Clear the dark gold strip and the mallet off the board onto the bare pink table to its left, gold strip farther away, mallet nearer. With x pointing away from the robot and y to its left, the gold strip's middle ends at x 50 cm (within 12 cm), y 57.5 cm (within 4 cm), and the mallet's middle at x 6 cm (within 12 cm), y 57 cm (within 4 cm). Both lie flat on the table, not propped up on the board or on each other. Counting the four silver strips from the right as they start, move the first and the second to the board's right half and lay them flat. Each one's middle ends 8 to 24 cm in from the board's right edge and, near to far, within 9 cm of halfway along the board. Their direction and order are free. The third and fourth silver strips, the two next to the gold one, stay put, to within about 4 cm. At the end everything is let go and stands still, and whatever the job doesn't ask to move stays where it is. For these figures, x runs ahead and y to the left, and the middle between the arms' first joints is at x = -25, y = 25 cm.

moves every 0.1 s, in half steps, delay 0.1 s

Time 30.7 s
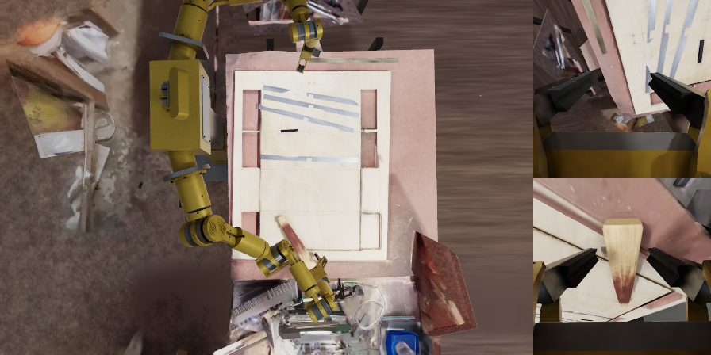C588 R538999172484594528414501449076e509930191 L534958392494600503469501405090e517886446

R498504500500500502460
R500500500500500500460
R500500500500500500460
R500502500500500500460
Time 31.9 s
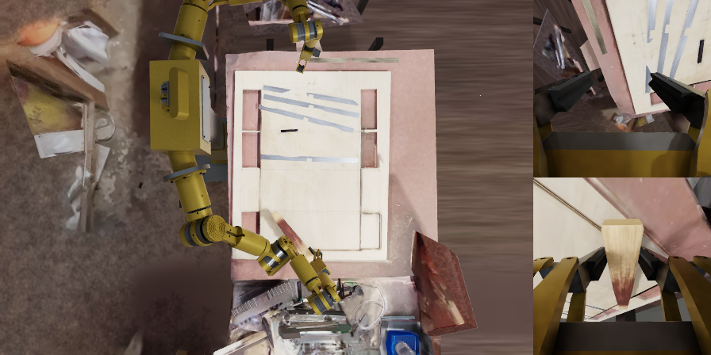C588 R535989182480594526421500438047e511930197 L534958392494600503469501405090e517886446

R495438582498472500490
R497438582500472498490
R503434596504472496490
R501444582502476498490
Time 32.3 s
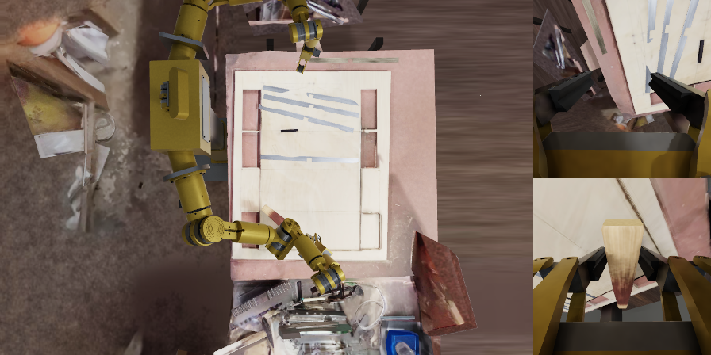C588 R533976198474594520437499423047e516924215 L534958392494600503469501405090e517886446

R500452570502480498490
R502474540502488498490e504468550
R504492514e502486520
R500498504
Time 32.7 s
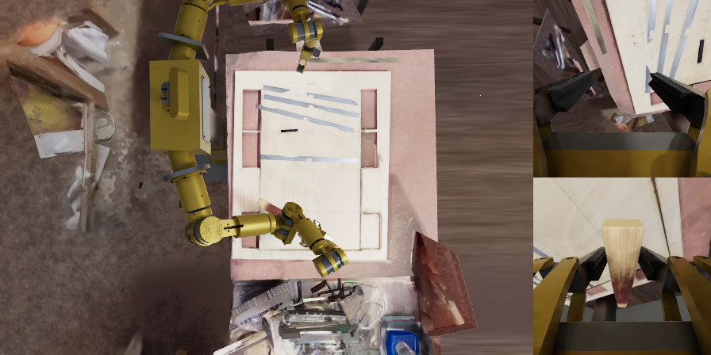C588 R533969209473595518446500416047e518916229 L534958392494600503469501405090e517886446

hold
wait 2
R504500500e500498502
R510502506498498500490e500498506
R518502514496496498490e498500512
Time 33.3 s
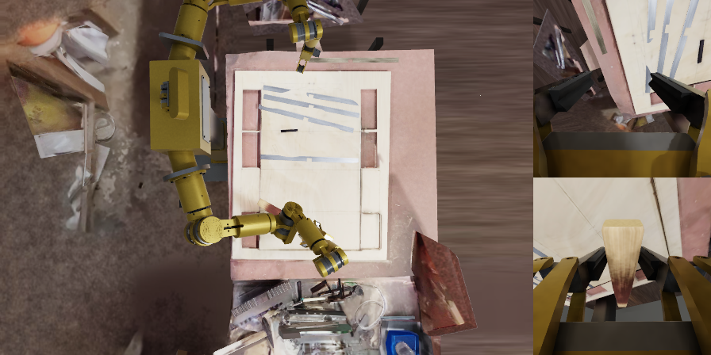C588 R533969209473595517446500416047e518916229 L534958392494600503469501405090e517886446

R528504522494494496490e496502516
R536506530492494496490e494500522
R542508542492492494490e494500526
R548508556492490492490e492500530
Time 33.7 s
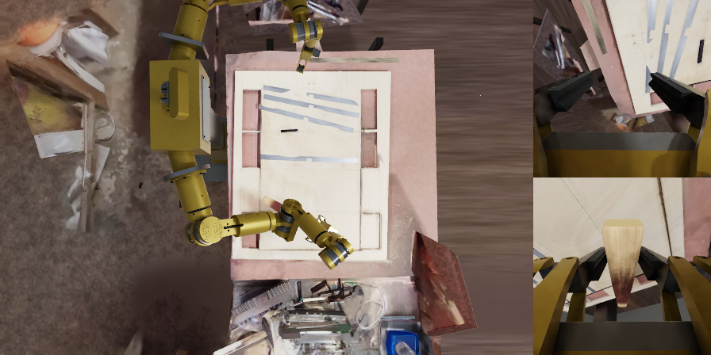C588 R540970214475596511449497414047e517916233 L534958392494600503469501405090e517886446

R550510568494490492490e492498532
R547510582496488490490e490498534
R545508596496490490490e488498536
R539510612498490492490e488496538
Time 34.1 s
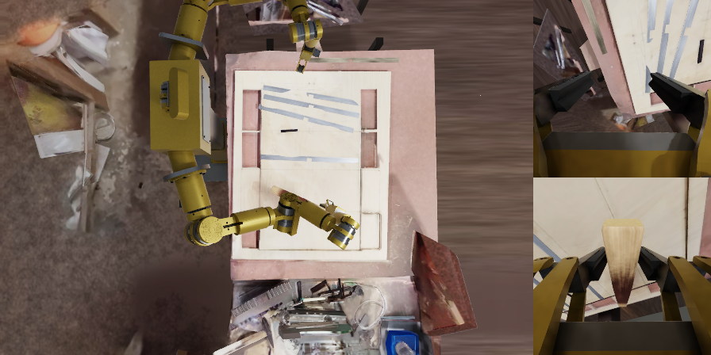C588 R551972230482598506454497411047e515916239 L534958392494600503469501405090e517886446

R529510624500490492490e486496540
R515510636502492492490e484498540
R503512642504494494490e482498540
R487514644506496498490e482494538
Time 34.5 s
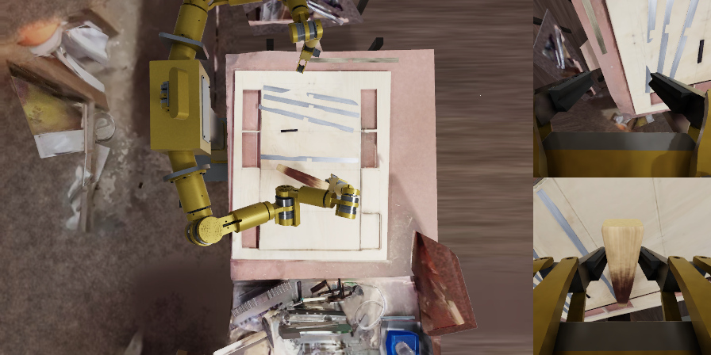C588 R557974258488599506457500410047e512915247 L534958392494600503469501405090e517886446

R471514648506496500490e482494538
R459512644506498502490e482494536
R447512636506500506490e482492534
R437512626506502508490e482494532
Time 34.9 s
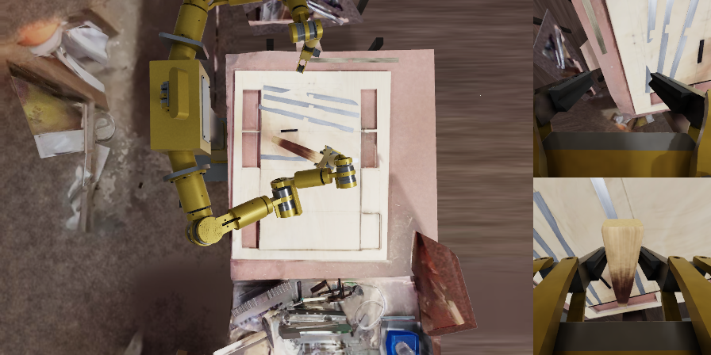C588 R550977289487599511457504410047e508914255 L534958392494600503469501405090e517886446

R427512615506504508490e480498530
R425512601504504510490e480500528
R425512587502506512490e484494526
R427508577502506512490e484496522
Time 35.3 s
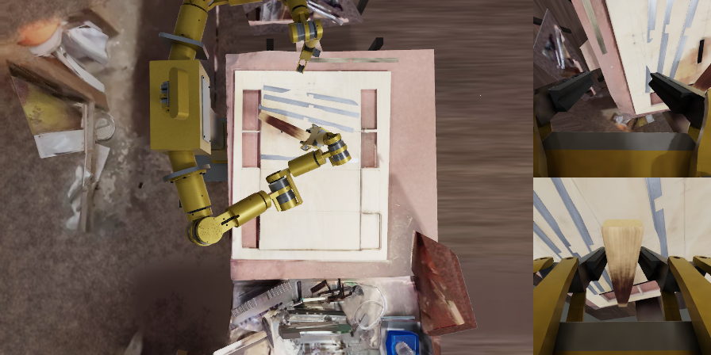C588 R535980313480597515452504412047e504913261 L534958392494600503469501405090e517886446

R436508564502506510490e486498518
R444506550500506508490e488500514
R454506538500504508490e490498512
R466504526500502506490e492498510
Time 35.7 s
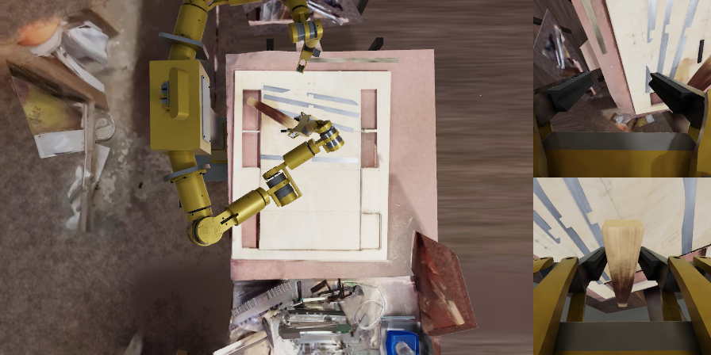C588 R522982325474595517447501415047e501913264 L534958392494600503469501405090e517886446

R482500514e496498506
R492500506e498498502
hold
hold
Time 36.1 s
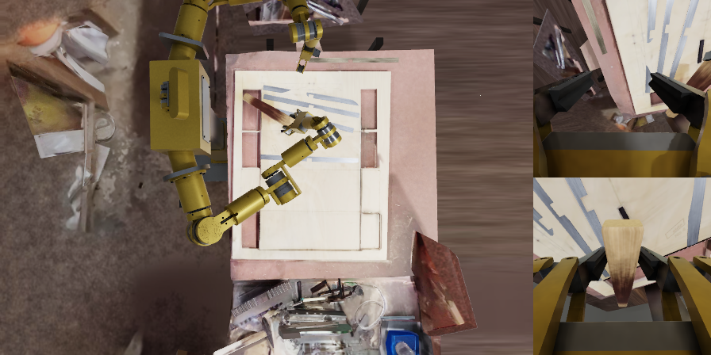C588 R518982328472594517447500415047e500913266 L534958392494600503469501405090e517886446

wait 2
L492504482500504502500e502498486
L470516436500510504500e502492450
L441532386500516508500e501486406
L413544353502522510500e493480370
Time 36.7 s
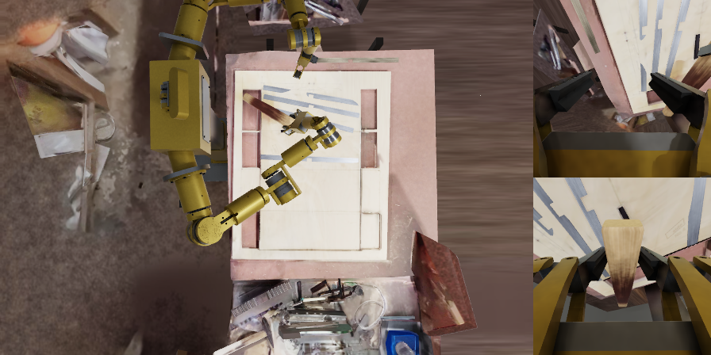C588 R518982328472595517447500415047e500913266 L529961383491600504464500407090e517885439

L395552343504524510500e479478350
L389556351506522508500e463482348
L395554373506520504500e453486362
L413546403504516500500e455492394
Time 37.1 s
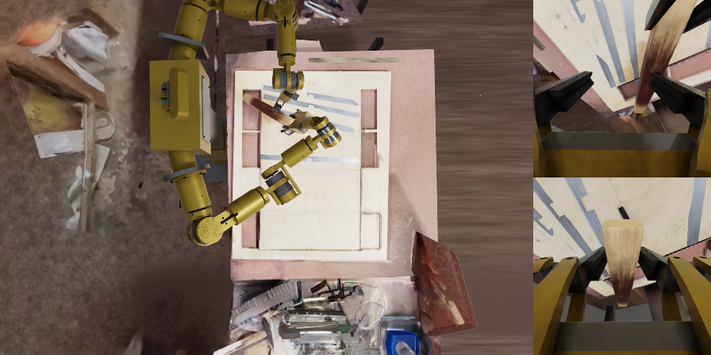C588 R518982328472595517447500415047e500913266 L508972351485599507451499413090e513882411

L444528444502510498500e470496438
L478510480e488498478
L496502498
hold
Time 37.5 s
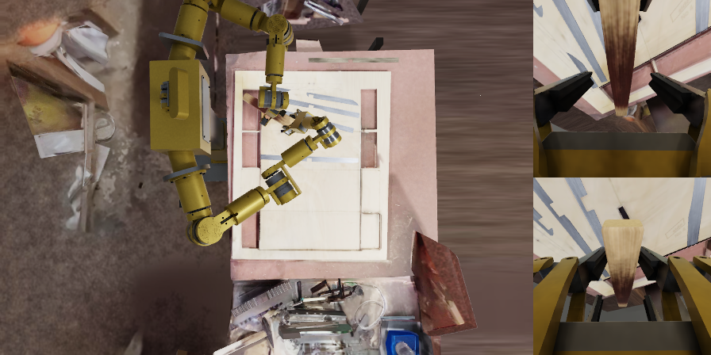C588 R518982328472595517447500415047e500913266 L498977341486598510445500416090e507881398

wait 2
L502504500
L502508500
L502508500
L502508500
L502508500
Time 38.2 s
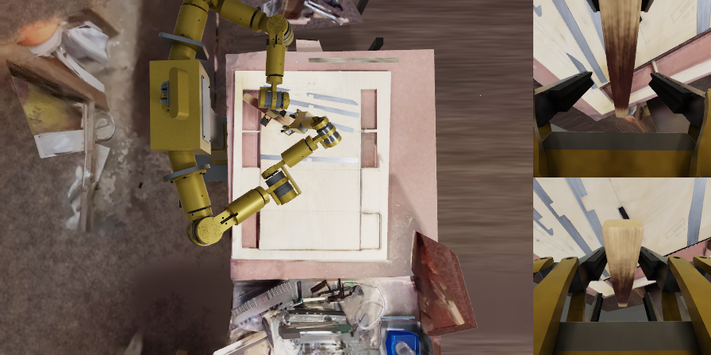C588 R518982328472595517447500415047e500913266 L498978341485598510445500416090e507882398

L502508500
L502506500
L500504500500500502470
L500506500500500502470
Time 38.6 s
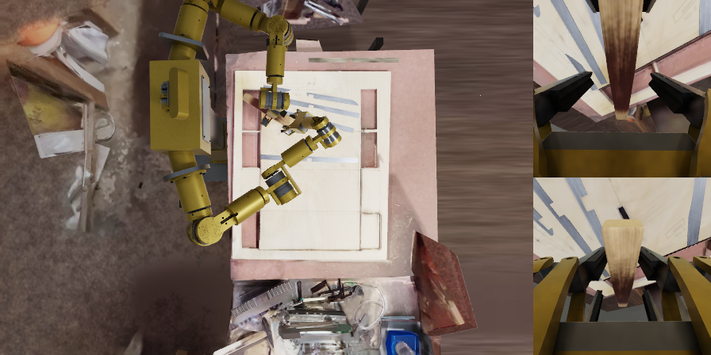C588 R518982328472595517447500415047e500913266 L499980341485598509445500416085e507882398

L500506500500500500479
L500504502
L500504502
L500506500
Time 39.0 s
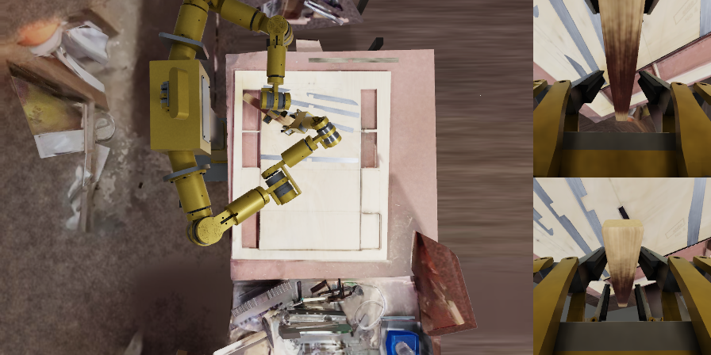C588 R518982328472595517447500415047e500913266 L499981341485598509446500416058e507883398

L500506500
L500504500
L500504500
L500506500
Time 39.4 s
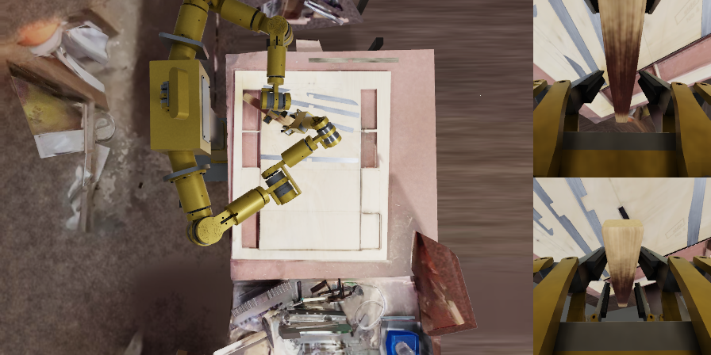C588 R518982328472595517447500415047e500913266 L499982341485598509446500416058e507884398

L500506500
hold
L500500500500500500460
L500500500500500500460
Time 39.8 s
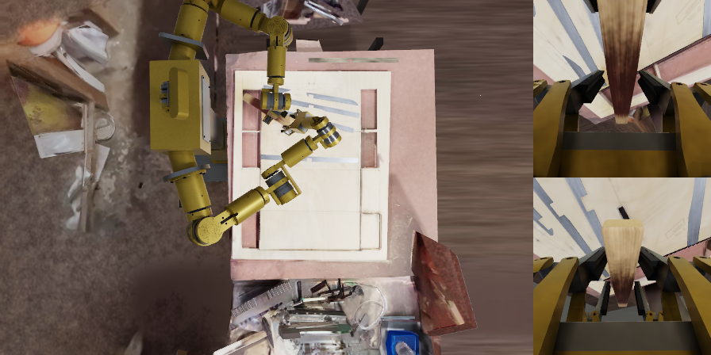C588 R518982328472595517447500415047e500913266 L499982341485598509446500416053e507884398

L500500500500500500460
L500500500500500500460
L500500500500500500460
L500500500500500500460
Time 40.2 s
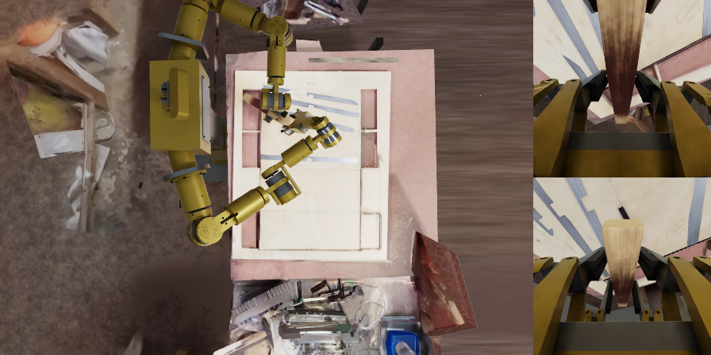C588 R518982328472595517447500415047e500913266 L499982341485598509446500416046e507884398

hold
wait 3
R502500500500502500516
R500500500500502500516
R500500500500500500514
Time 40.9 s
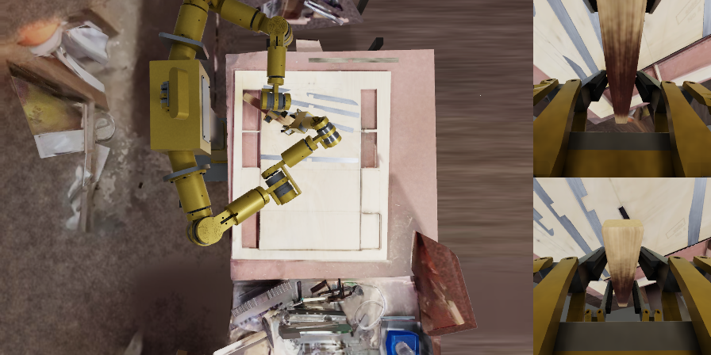C588 R519982328473595518446500416052e500913266 L499982341485598509446500416046e507884398

hold
hold
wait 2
R500474500
R500450500
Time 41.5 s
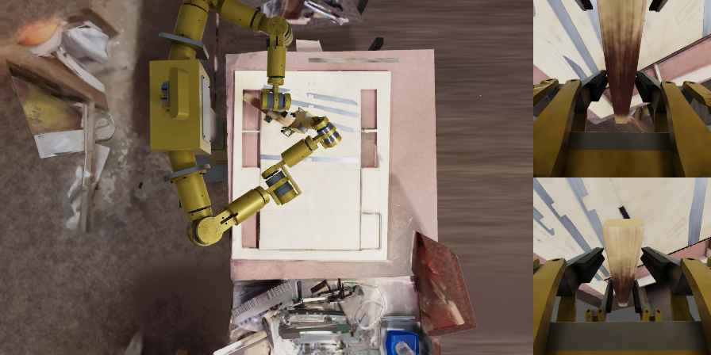C588 R518981328472594518446500416061e500912266 L499982341485598509446500416046e507884398

R512452488498496496530
R524464474498490494530
R532462464498488490520
R536456456496486488500
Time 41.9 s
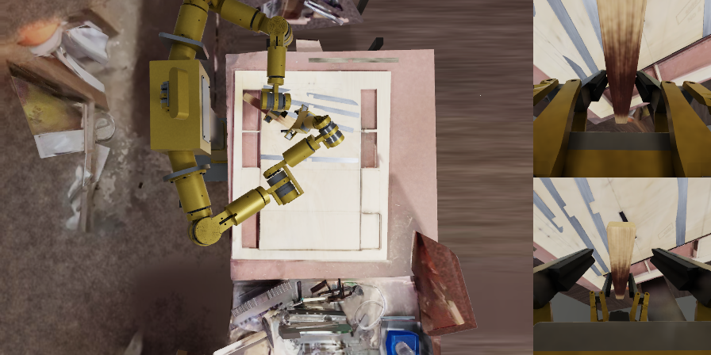C588 R521972325474595516451501413089e502906265 L499982341485598509446500416046e507884398

R534462460498488490500e524466474
R530466466498490492500e522470474
R524482474496494494500
R508492494
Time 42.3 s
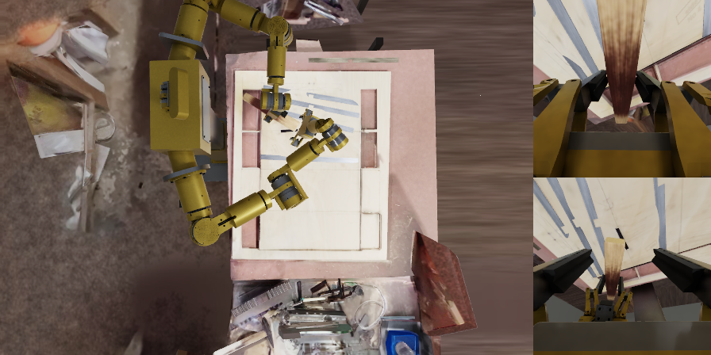C588 R527965318479597512459502409090e506901261 L499982341485598509446500416046e508884398

hold
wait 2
L492502510500498502490e506508508
L474508532502498508490e516530528
L456512560504496516490e526558550
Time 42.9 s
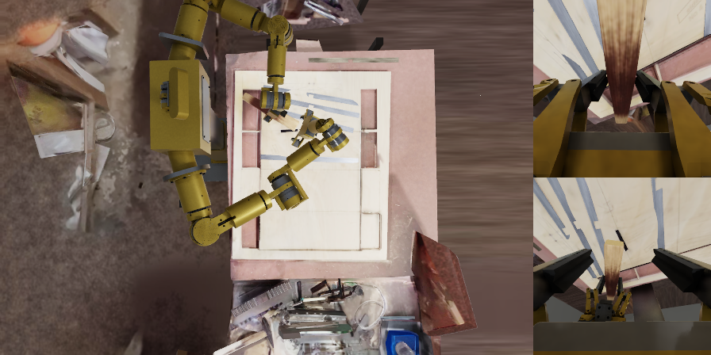C588 R527964317480597511459502409090e506900261 L498983342484598509447499415046e509887401

L447516582504492518490e529586574
L453518598502490516490e525610598
L465520610498484514490e513626616
L485526618496474506490e495632630
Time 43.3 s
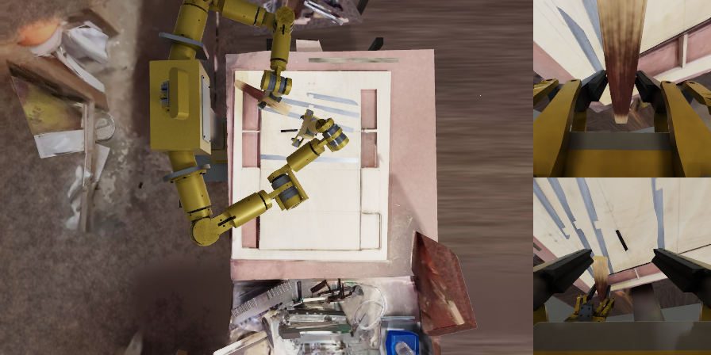C588 R527964317480597511459502409090e506900261 L489985361473596510453496412046e513905417

L503532626496464498490e475628636
L515532632498458494490e457616632
L521530634502458490490e445596622
L519526622502460488490e445572604
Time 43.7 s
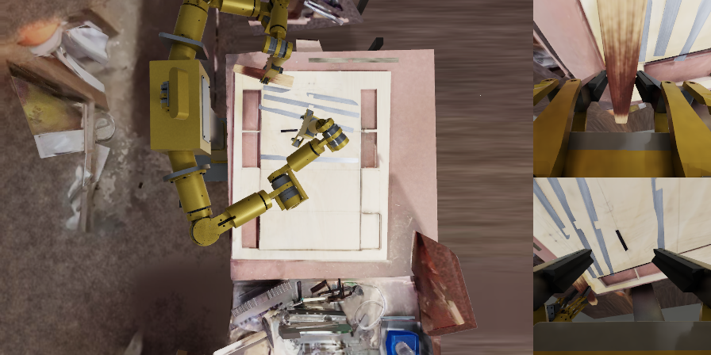C588 R527964317480597511459502409090e506900261 L492991388476597502478497403046e508929443

L515518598504466488490e451550580
L508510562504478494490e470528546
L500504522500494498490e488510520
L500502504
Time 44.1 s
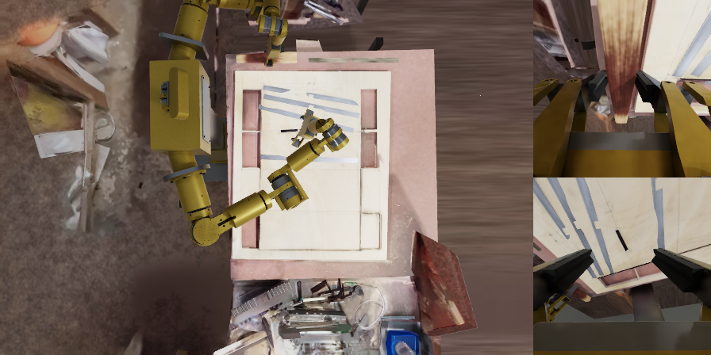C588 R527964317480597511459502409090e506900261 L495994405482598500498500400046e500939457

hold
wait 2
L500504500
L500510502
L498518502
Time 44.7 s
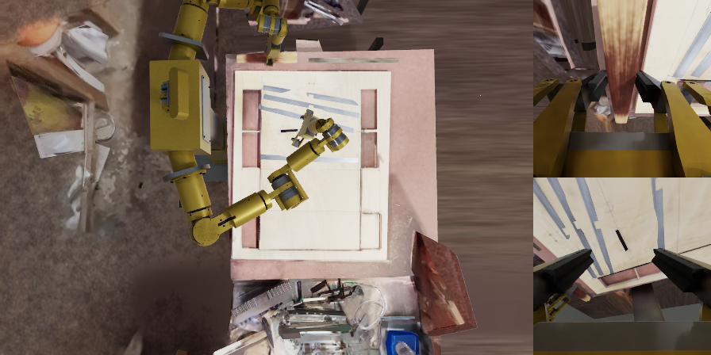C588 R527964317480597511459502409090e506900261 L495994405483599500498500400046e499939458

L498524502
L498526502
L498528502502498502490
L498522502
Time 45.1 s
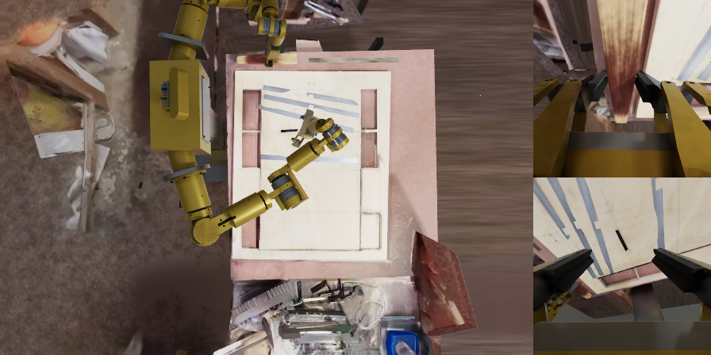C588 R527964317480597511459502409090e506900261 L495999405483599500498499400046e497941459

L498516502
L498512500
L498510500
L500508500
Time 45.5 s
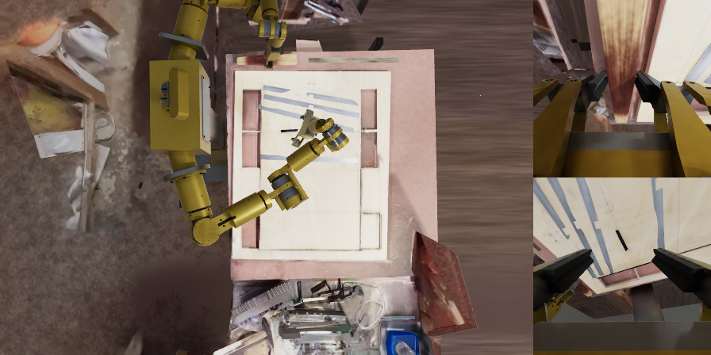C588 R527964317480597511459502409090e506900261 L495999405483599500498500400046e496943460

L500506502
L500502502500500500514
L500500500500500500514
L500500500500500500513
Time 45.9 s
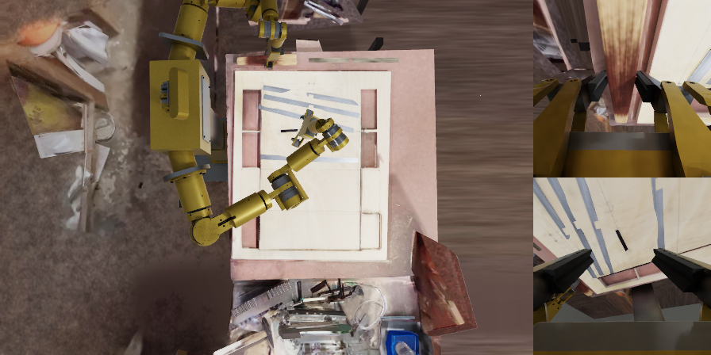C588 R527964317480597511459502409090e506900261 L495999405483598500498500400050e495943460

hold
hold
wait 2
L500470500
L500440500
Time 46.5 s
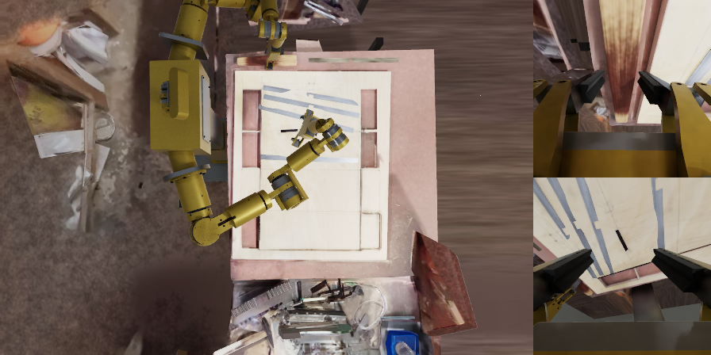C588 R527964317480597511459502409090e506900261 L495999406482598501499500400058e496942460

L516444478498502498533
L526456458498504496533
L530452444498506494522
L534446436498508494505
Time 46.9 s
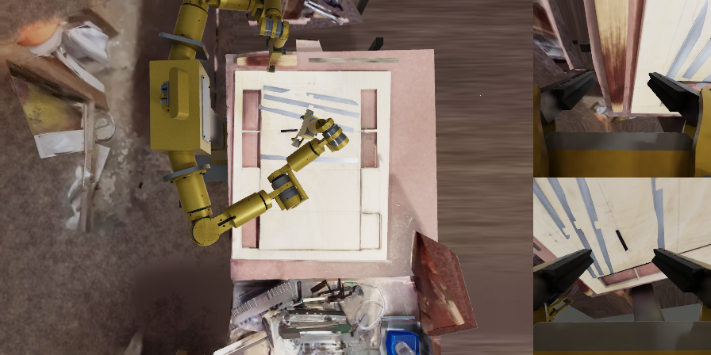C588 R527964317480597511459502409090e506900261 L498992400484599500497499400088e502936453

L538442434498508494500e544436442
L538442434498508494500e542428446
L536448444500506494500
L528456452500504494500
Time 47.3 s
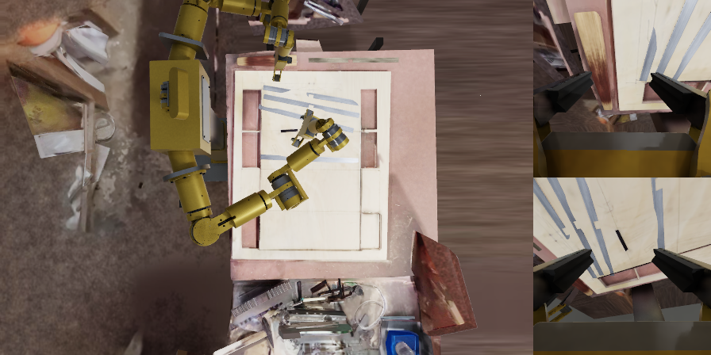C588 R527964317480597511459502409090e506900261 L505980388487599500492499400091e510925441

L516476472
L504492492
hold
hold
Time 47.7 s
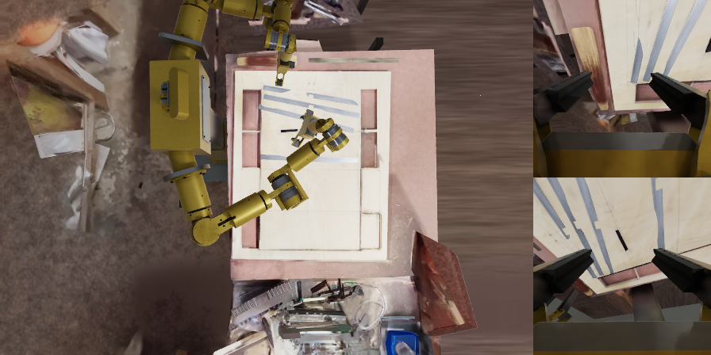C588 R527964317480597511459502409090e506900261 L508976383489599500490499400091e513920436

R502502500e502502498
R510506500500498496500e504502494
R518510500500494492500e506504488
R528516498500490488500e508502482
R534520496500488486500e512502476
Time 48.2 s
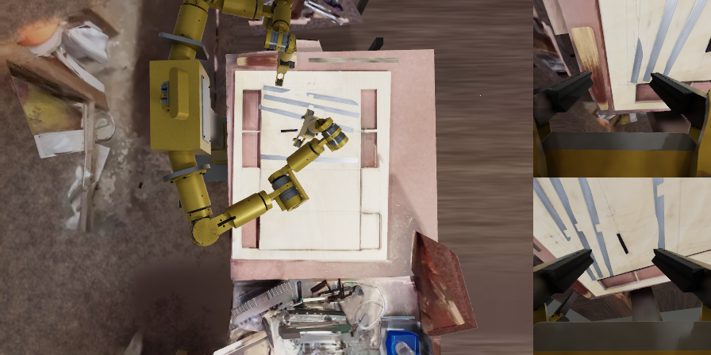C588 R530966317483598511463504407090e507900259 L508976383489599500490499400091e513920436

R538526490500488484500e514502470
R540530486498486484500e516502466
R544536480496484484500e516498464
R540538476496484486500e518496460
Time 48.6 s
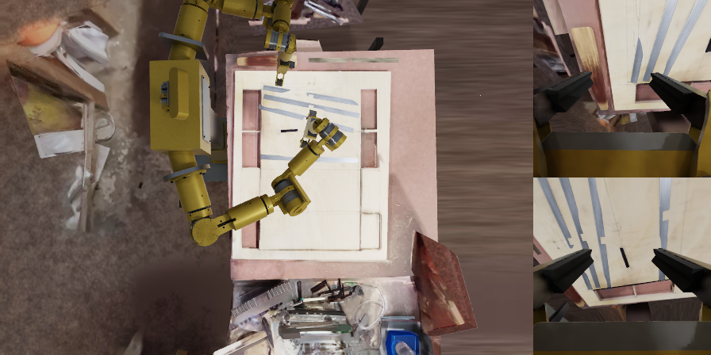C588 R537972316493599510474508404090e510901253 L508976383489599500490499401091e513920436

R536544466496484488500e520496454
R534548458494486488500e520496450
R532550450494488492500e518492450
R528550444494490494500e516490450
